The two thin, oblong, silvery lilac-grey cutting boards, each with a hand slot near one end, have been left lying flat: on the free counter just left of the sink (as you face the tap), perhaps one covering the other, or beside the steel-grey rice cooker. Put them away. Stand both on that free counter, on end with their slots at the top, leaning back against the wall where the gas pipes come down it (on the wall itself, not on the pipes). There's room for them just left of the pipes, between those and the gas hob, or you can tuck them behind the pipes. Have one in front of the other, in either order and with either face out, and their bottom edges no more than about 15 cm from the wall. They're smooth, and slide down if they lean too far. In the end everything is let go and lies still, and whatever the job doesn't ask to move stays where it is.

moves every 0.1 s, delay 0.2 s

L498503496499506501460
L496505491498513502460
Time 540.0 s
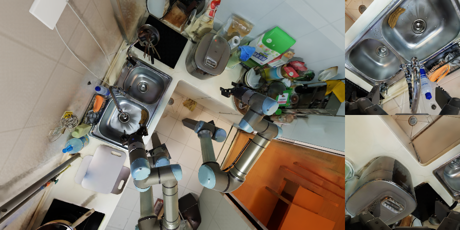C602 R625706284480587544408498461087 L479706220482589543408499462088

L492511481495527505460
L490515474493537507467
L486523466491546509483
L489519474493535506490
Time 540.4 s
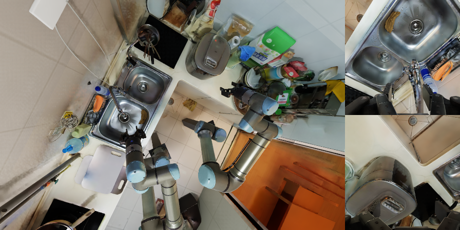C602 R625706284480587544408498461087 L477709214489590542401493489045

L488521471493537507500
L492515480495526505500
L486524468494536507500
L491518478496524504500
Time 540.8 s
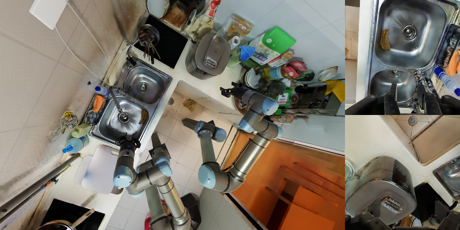C602 R625706284480587544408498461087 L472717203499593536408485537035

L485527466493536506500
L492517479495523504500
L485531464493534506500
L483539457493538507500
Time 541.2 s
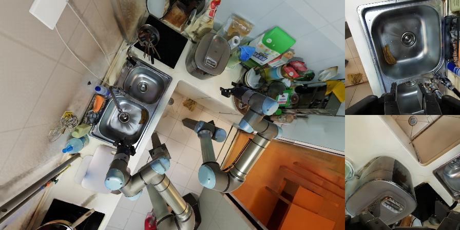C602 R625706284480587544408498461087 L468725193505596528430484569035

L475554442491550509500
L476556444491550509500
L477558445491548509500
L477558447492546509500
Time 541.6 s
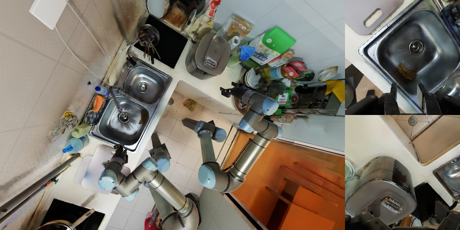C602 R625706284480587544408498461087 L461741176508599515476487596035

L480552454493539508500
L483546462494533506500
L489532474496522504500
L492523481497516503500
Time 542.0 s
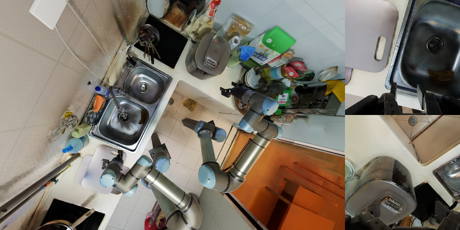C602 R625706284480587544408498461087 L454760159502600503528497596035

L496510492499507502500
L498505497499503501500
hold
hold
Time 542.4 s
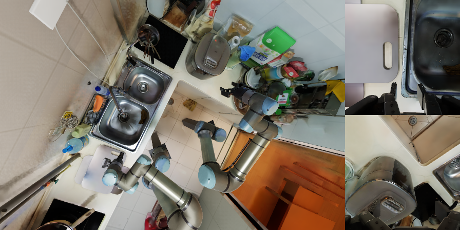C602 R625706284480587544408498461087 L452766154500600500541500591035

hold
hold
L499507498
L498515496
L497532491
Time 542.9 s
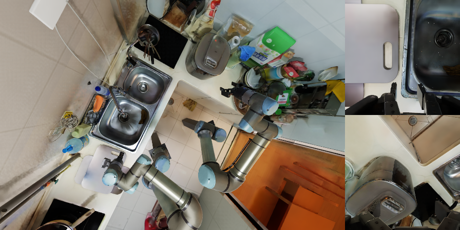C602 R625706284480587544408498461087 L452766154500600500540500591035

L495544487
L495553485
L494553485
L496541488
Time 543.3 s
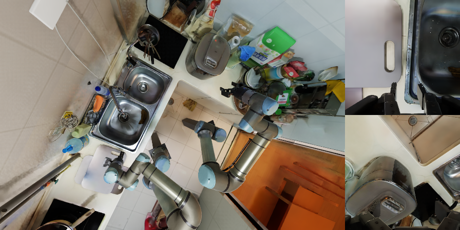C602 R625706284480587544408498461087 L450780151500600500540500591035

L497529491
L499513496
L500506498
hold
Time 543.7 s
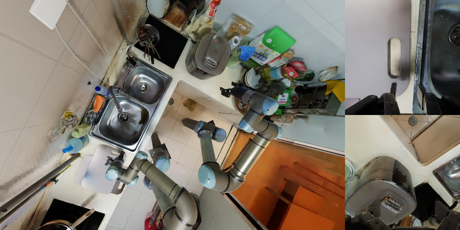C602 R625706284480587544408498461087 L449792147500600500540500591035

hold
L493501502500500500495
L487503505500500500495
L473508512
L465514516
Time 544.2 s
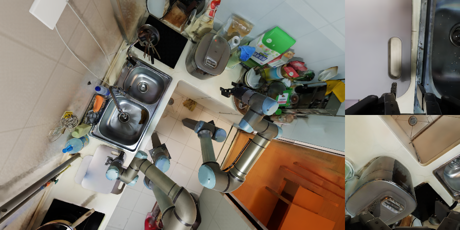C602 R625706284480587544408498461087 L447793148500600500540500591031

L466521515
L475526510
L488525505
L494522502
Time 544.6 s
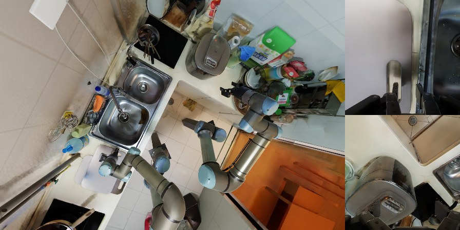C602 R625706284480587544408498461087 L437799153500600500541500591030

L500517500
L500516500
L500510500500499500470
L500506500500499500470
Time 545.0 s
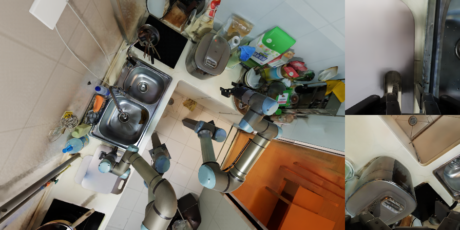C602 R625706284480587544408498461087 L435806153500600500540500591030

L500501500500500500472
L500500499500500500479
L501500499500500500479
L501500500500500500479
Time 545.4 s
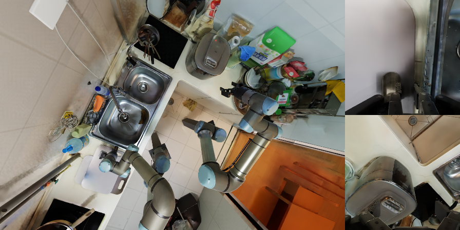C602 R625706284480587544408498461087 L435808153500600500540500592022

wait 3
L500495500502500499490
L500489500503500498490
L499476500507499497490
L499468500509498497490
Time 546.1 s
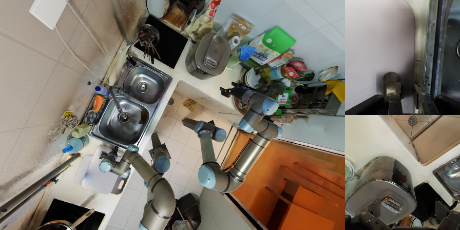C602 R625706284480587544408498461087 L435806153501600502540498592022

L497454499513496495490
L496447498515495494490
L489438497517493493490
L485436496518492494490
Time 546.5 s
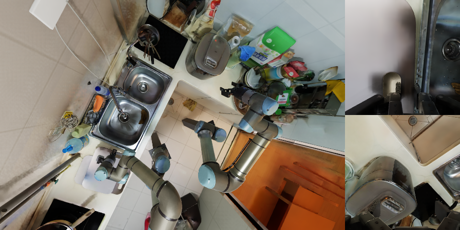C602 R625706284480587544408498461087 L435792153507599516536483592022

L480435493519491494490
L479436490520491495490
L481437496520489495490
L484438504521488496490
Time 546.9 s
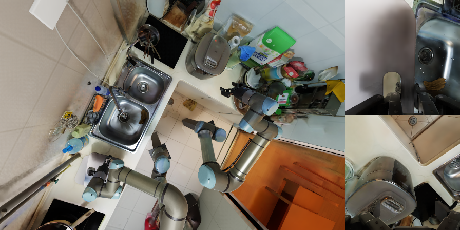C602 R625706284480587544408498461087 L429769151511591539524460588022

L489440514521485496490
L491441518522484498490
L494444518521481499490
L494446515522480500490
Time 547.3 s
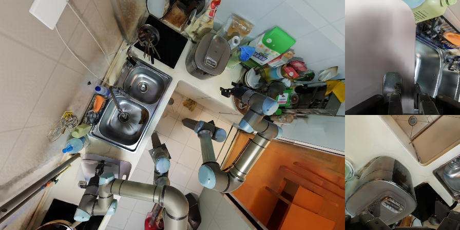C602 R625706284480587544408498461087 L425748154507578563507437577022

L489452499521477501490
L483455486521476502490
L474463468518476504490
L469469460516478504490
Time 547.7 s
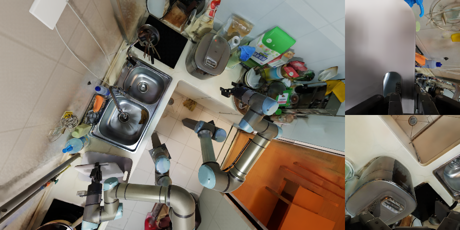C602 R625706284480587544408498461087 L421730156486558580490419557022

L465475456514477505490
L465477457513476505490
L468478460513474507490
L469478461512473508490
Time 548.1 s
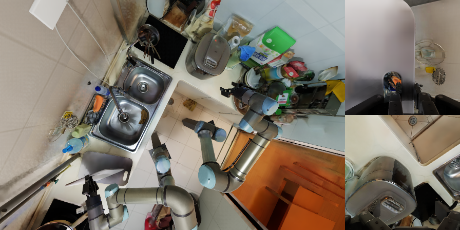C602 R625706284480587544408498461087 L409720141459541581481409536022

L471479463512472510490
L471479464512471511490
L469482466510474511490
L466483467509476510490
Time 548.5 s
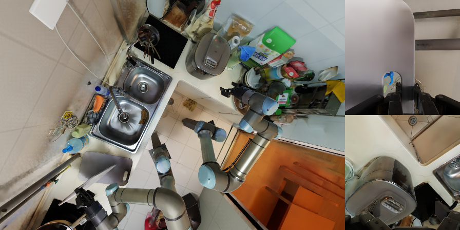C602 R625706284480587544408498461087 L398712128429523567483403516022

L465487474505483508490
L466488479504487507490
L474491488502492504490
L480493492502495503490
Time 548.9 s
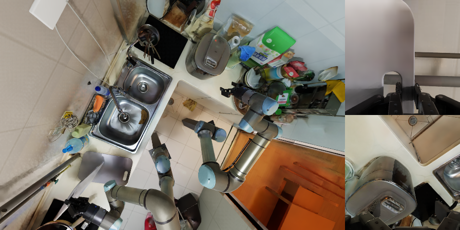C602 R625706284480587544408498461087 L386707117413510548491400505022

L491496497
L495497498
hold
hold
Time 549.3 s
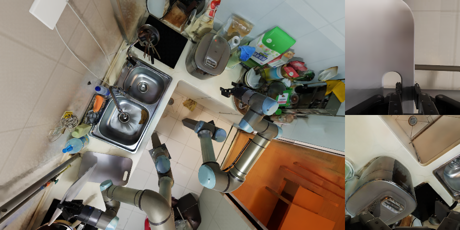C602 R625706284480587544408498461087 L381706116411507545493400502022

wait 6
L496501492
L492501485
L481502470499499500490
L474503461
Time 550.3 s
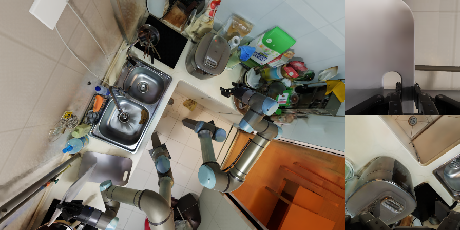C602 R625706284480587544408498461087 L379706113411507545494400502022

L458505450498499499490
L448506448
L437506458498499498490
L435507470498499498490
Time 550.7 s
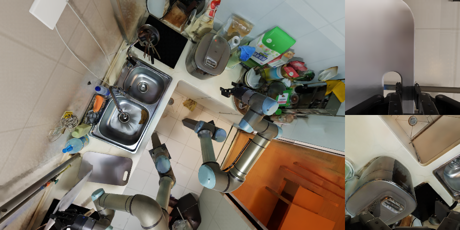C602 R625706284480587544408498461087 L366707097410508544493400504022

L435507493498500497490
L437508506499500497490
L442507520499501496490
L447507523498500496490
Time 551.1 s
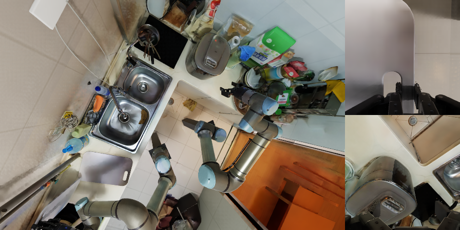C602 R625706284480587544408498461087 L343709091411511543490401506022

L455507524498500497490
L460507522
L472507515
L480505511
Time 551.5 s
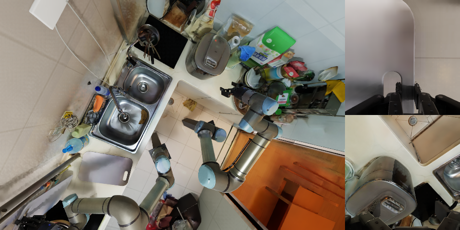C602 R625706284480587544408498461087 L326712098411515543487401508022

L488506507
L488505507
L493504505
L496502503
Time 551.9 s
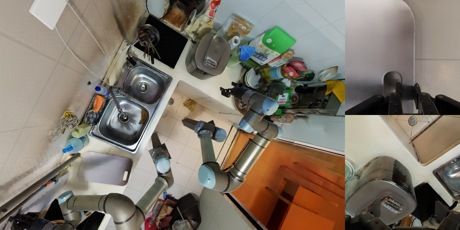C602 R625706284480587544408498461087 L320713101411515543487401508022

hold
hold
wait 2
L500501501500500499517
L500501501500500499517
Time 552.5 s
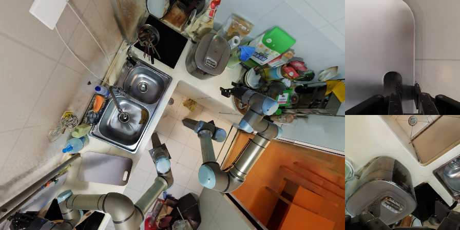C602 R625706284480587544408498461087 L319714102411516543487401508022

L500501500500500500517
L500501500500500500508
L506500497
L512500494
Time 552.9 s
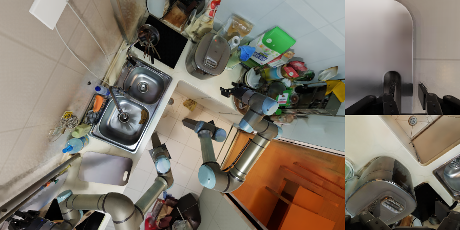C602 R625706284480587544408498461087 L319714102411516543487401508039

L521498490
L525495487
L535494484
L542493482
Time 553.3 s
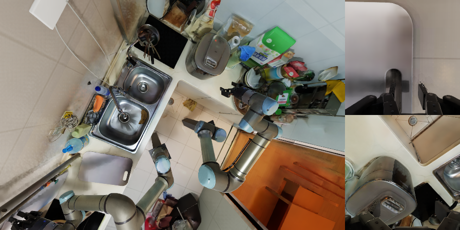C602 R625706284480587544408498461087 L325713100411516543486401508038

L547492482
L547492483
L537494488
L527496491
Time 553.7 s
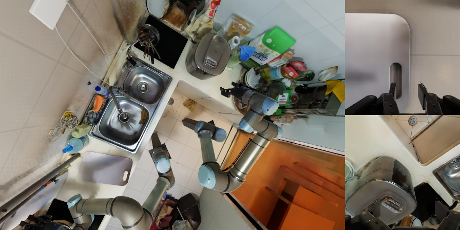C602 R625706284480587544408498461087 L340711094411516543486401508038

L512498496
L506499498
hold
hold
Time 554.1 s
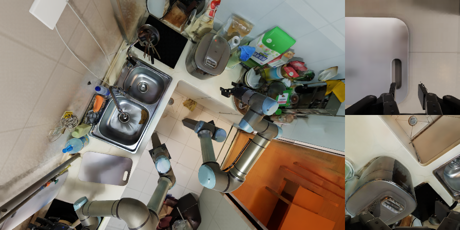C602 R625706284480587544408498461087 L346709092411516543486401508038

L509501500498502497500
L517501500496504493500
L535503501492509486500
L547504501489512480500
L558506501485515476500
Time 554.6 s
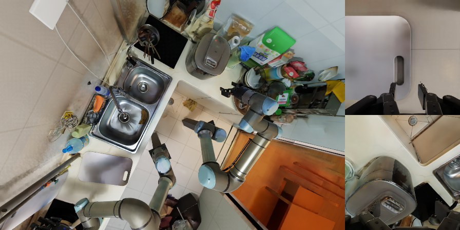C602 R625706284480587544408498461087 L351710092415525546479403513038

L548505501487512481500
L550507500486513481500
L539506500489510486500
L550511499484520484500
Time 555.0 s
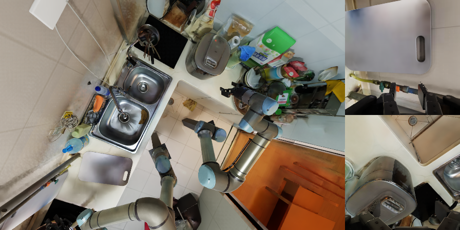C602 R625706284480587544408498461087 L370713093433553552458415533038

L536511500488518489500
L554516500481530485500
L559526500478540486500
L572534501473555486500
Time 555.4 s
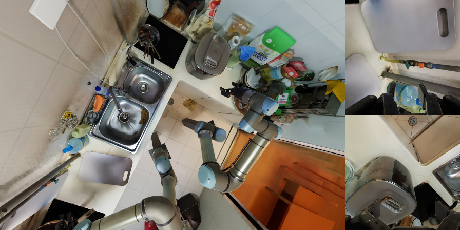C602 R625706284480587544408498461087 L385717093457573554455431557038

L566541499475560493500
L564543498477561497500
L563546494480561505500
L562547493483560509500
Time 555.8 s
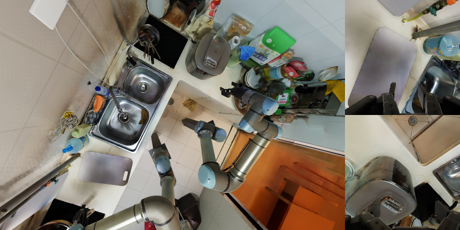C602 R625706284480587544408498461087 L410730092502592539506460592038

L559550491488562513500
L554550492489564513500
L548551491492565513500
L544550491493565513500
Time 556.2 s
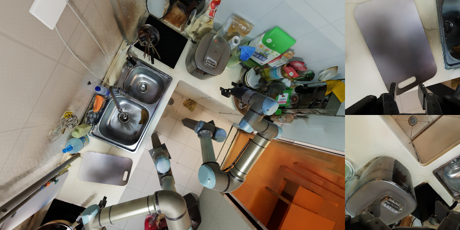C602 R625706284480587544408498461087 L432748089511598515574482564038

L535543492495557510500
L528537493496550508500
L517525495497535505500
L512519496498525503500
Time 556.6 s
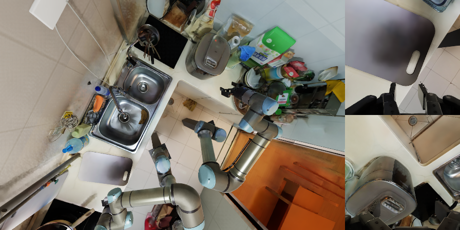C602 R625706284480587544408498461087 L445764087503600502600497497038

L506508498499511502500
L503504499500505500500
hold
hold
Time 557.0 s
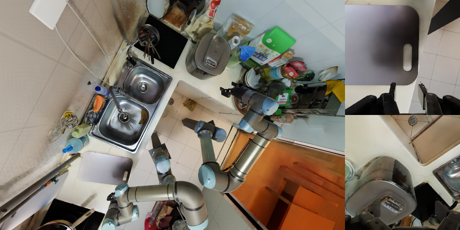C602 R625706284480587544408498461087 L448768086500600500597500476038

hold
hold
L503508499500500500495
L505515498500500500495
L510532495
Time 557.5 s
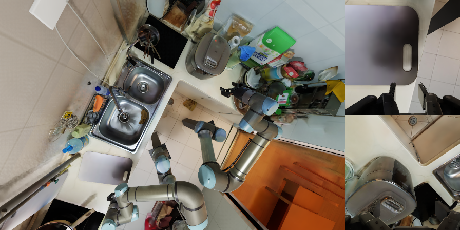C602 R625706284480587544408498461087 L448769086500600500597500475038

L513543493
L516552491
L516552491
L513541493
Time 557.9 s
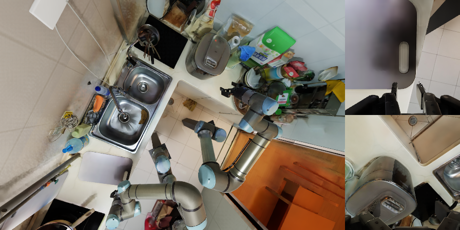C602 R625706284480587544408498461087 L452782083500600500597500475033

L509529496
L504513498
L502506499
hold
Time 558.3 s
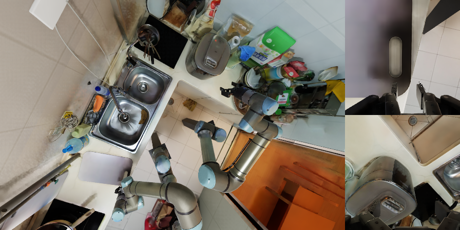C602 R625706284480587544408498461087 L456794081500600500597500475033

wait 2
L502501506
L503502512
L506506525
L508509533
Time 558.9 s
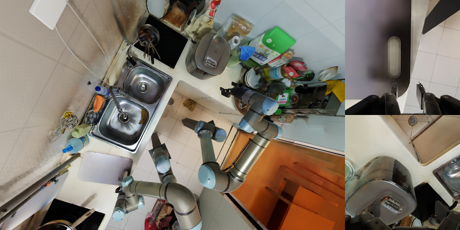C602 R625706284480587544408498461087 L456795083501600500597500475033

L509517535
L508522530
L505523517
L503520508
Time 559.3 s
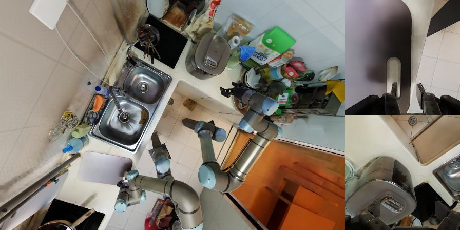C602 R625706284480587544408498461087 L459800094500600500597500475033

L500516501
L500515501
L505509499
L510505498
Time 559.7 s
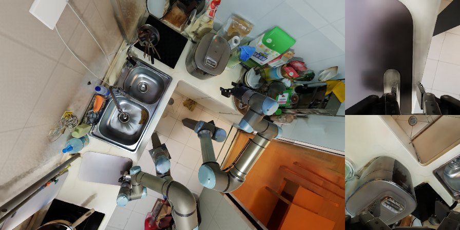C602 R625706284480587544408498461087 L460806096500600500597500475033

L520501494
L526500492
L533500489
L533500488
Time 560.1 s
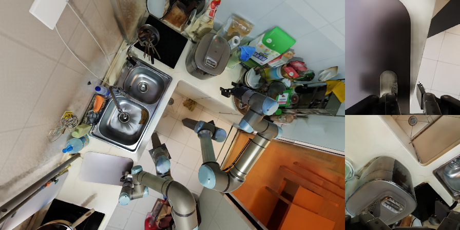C602 R625706284480587544408498461087 L466808095500600500597500475033

L528500489
L521500492
L509503496
L502507499
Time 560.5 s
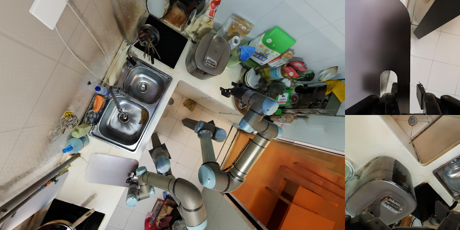C602 R625706284480587544408498461087 L475807091500600500597500475033

L496509501
L496510501
L497507501500500500467
L499504500500500500467
